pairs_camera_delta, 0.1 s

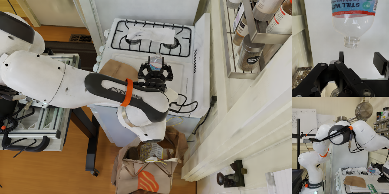R 42 -156 830, 6 -89 45, -100 -7 -2, 52. Camera 909, 0 -46 -89

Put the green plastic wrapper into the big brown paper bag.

position x=-3 y=+47 z=-40 rotation rx=+0.6 ry=-0.9 rz=+0.6 grip=+1
